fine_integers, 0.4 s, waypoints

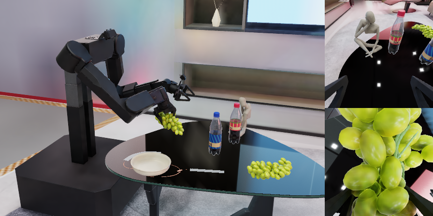R 354 166 111, 19 25 -95, 73 61 31, 72. L 444 320 213, 93 1 -36, 1 -100 1, 99. Camera 996 -1664 893, -32 88 -34, 94 35 0
35410,16625,11130,12659,27561,4841,7226,44398,31994,21294,25927,263,17688,9912

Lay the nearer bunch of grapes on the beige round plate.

36016,7359,11847,17235,24280,4498,4230,44400,31996,21297,25920,255,17682,9912
